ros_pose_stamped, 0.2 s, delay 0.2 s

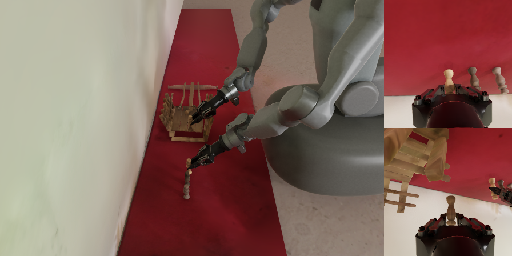R 524 -63 149, 76 44 -48, -50 86 0, 20. L 524 111 50, 78 7 -62, -10 100 0, 20. Camera 485 1060 920, 2 -81 -58, -100 -3 0
right_pose: {position: {x: 0.5238, y: -0.0630, z: 0.1495}, orientation: {x: -0.223, y: 0.830, z: 0.134, w: 0.494}}
right_gripper: {position: 0.0200}
left_pose: {position: {x: 0.5243, y: 0.1111, z: 0.0499}, orientation: {x: -0.044, y: 0.900, z: 0.020, w: 0.433}}
left_gripper: {position: 0.0200}

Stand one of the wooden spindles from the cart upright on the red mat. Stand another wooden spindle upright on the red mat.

right_pose: {position: {x: 0.5235, y: -0.0595, z: 0.1468}, orientation: {x: -0.225, y: 0.830, z: 0.131, w: 0.494}}
right_gripper: {position: 0.0004}
left_pose: {position: {x: 0.5268, y: 0.1109, z: 0.0452}, orientation: {x: -0.043, y: 0.900, z: 0.020, w: 0.434}}
left_gripper: {position: 0.0000}
